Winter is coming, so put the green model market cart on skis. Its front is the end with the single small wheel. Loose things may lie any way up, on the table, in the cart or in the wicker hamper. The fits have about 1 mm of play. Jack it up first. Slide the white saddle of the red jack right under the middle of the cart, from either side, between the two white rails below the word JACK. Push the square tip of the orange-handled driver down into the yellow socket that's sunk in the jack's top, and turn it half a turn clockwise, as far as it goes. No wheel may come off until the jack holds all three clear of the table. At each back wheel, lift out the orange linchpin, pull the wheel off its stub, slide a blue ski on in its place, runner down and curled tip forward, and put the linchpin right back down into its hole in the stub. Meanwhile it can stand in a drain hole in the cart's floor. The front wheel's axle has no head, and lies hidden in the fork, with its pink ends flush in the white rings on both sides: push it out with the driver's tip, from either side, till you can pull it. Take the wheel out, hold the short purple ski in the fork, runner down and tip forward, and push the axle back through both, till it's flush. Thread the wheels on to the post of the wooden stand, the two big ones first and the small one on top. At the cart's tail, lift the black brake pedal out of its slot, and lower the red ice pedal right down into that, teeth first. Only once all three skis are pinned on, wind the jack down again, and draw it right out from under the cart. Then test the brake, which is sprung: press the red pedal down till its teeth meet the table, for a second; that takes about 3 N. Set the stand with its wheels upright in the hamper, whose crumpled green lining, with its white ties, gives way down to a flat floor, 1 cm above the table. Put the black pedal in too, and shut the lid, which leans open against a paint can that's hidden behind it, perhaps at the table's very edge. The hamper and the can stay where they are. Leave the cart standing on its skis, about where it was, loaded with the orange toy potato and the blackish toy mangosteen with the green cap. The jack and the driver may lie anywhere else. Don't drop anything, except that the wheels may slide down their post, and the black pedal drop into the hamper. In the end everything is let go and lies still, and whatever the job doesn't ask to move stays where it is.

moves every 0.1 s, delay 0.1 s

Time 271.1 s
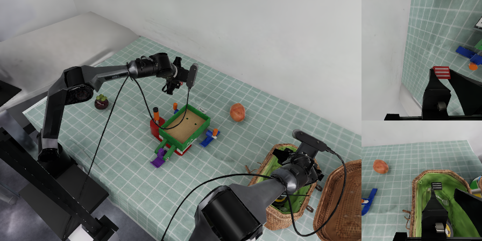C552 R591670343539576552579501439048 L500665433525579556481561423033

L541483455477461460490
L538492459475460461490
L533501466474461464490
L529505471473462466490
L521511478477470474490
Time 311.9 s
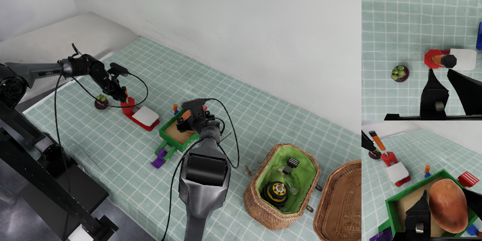C552 R507683398476564573595500532078 L436680423518595525580501440037

hold
hold
R501489499
R502478499500500501500
R502466501501496497500
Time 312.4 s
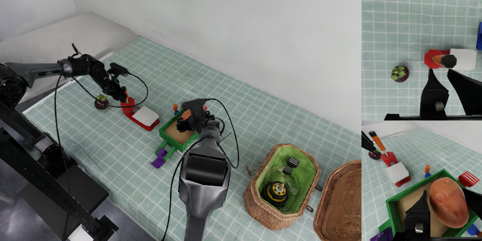C552 R507683398476565572595501531079 L436680423518595525580501440037

R501456504503491493500
R505457507504479481479
R511463509505470470479
R521472512504465462460
R528482514501464458464
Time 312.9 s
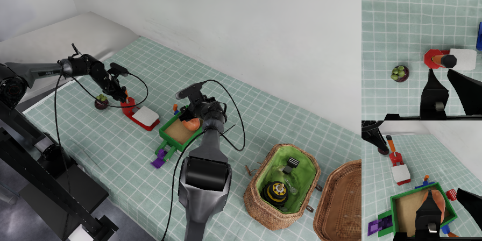C552 R508667402473566570582478552052 L436680423518595525580501440037

R527495516498463456460
R523504517497463456473
R520513515495465457489
R518518512494467459500
R513521507494473467500
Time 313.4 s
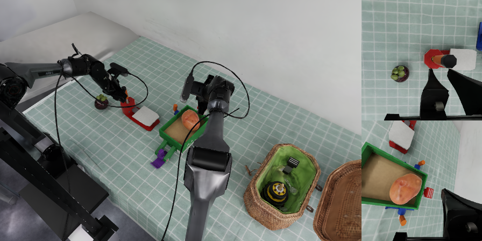C552 R517666410482580557522447582000 L436680423518595525580501440037

R511521503495480475500
R508513501497489486500
R506505500498495493500
R504499499499498497500
R503497499
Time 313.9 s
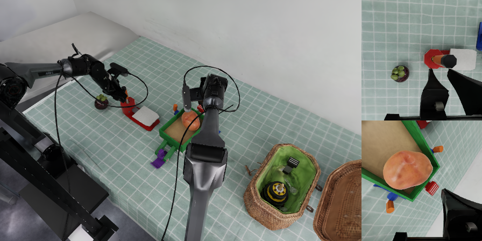C552 R519673412491586550489449586000 L436680423518595525580501440037

R503497499
R503497499
R502498499
hold
hold
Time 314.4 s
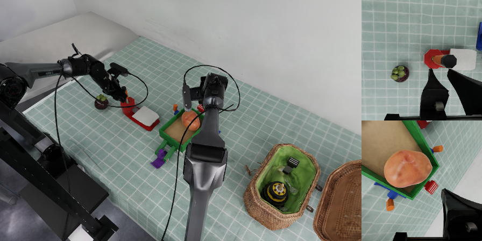C552 R520673412492587549488450586000 L436680423518595525580501440037

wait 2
R503509500
R505519499
R505522500
R504520501501501500500
R504514502
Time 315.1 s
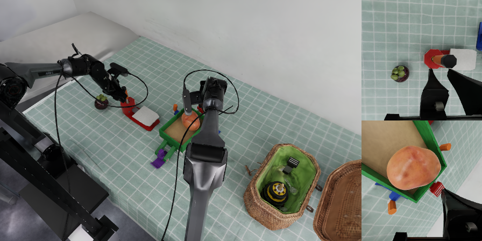C552 R520678411492587548486452586000 L436680423518595525580501440037

R503511502
R503510502
R503511502
R502512501
R502513501
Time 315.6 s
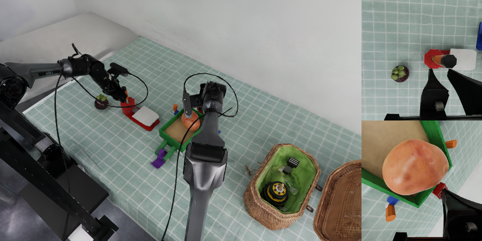C552 R520681411493587549486450586000 L436680423518595525580501440037

R502512500
R502510500
R502510499
R502510499
R502510499
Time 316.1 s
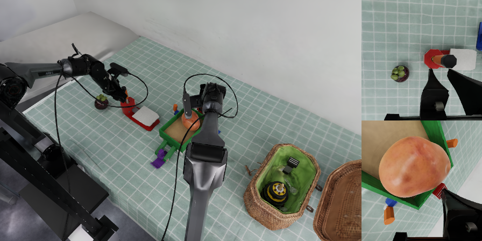C552 R520682412493586550486449585000 L436680423518595525580501440037

R502510499
R502508499
R502507499
R501505499
R501504499
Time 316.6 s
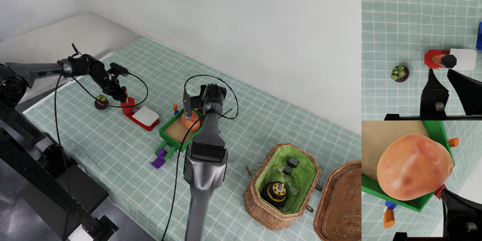C552 R520683412493586550488449585000 L436680423518595525580501440037

R501503498
R501503499
R501503499
R501503498
R501503498
R501502499
R501502499
R501502498
R500502498
R500502499
R500502499
R500502499
R500502499
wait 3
R498502500
R496504500
R496503500
R496503500
R496503500
R496503500
R496503500
R496503500
R496503500
R496503500
R496503500
R496503500
R496503500
R496503500
R496503500
R496503500
R496503500
R496503500
R496503500
R496503500
R496503500
R496503500
R496503500
R496503500
R496503500
R496503500 L500486502501498499500
R496503500 L500472504501497499500
R497497500 L495451506502491497500
R498490500501500500500 L490437506502486496500
